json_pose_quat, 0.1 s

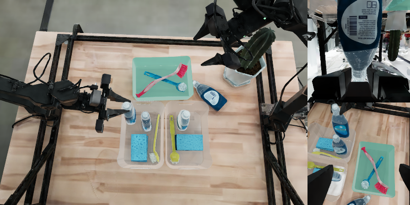R 120 -100 364, -16 66 -73, 97 24 0, 79. L -20 114 240, -3 -99 -12, 100 -3 0, 27. Camera -221 19 939, 30 1 -95, 5 -100 0
{"right": {"position": [0.120, -0.100, 0.364], "rotation": [0.287, -0.574, -0.733, -0.227], "gripper": 0.079}, "left": {"position": [-0.020, 0.114, 0.240], "rotation": [0.461, 0.539, 0.520, -0.476], "gripper": 0.027}}

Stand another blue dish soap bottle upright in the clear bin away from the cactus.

{"right": {"rotation": [0.287, -0.575, -0.732, -0.227]}, "left": {"position": [-0.019, 0.114, 0.239], "rotation": [0.466, 0.538, 0.517, -0.476], "gripper": 0.000}}
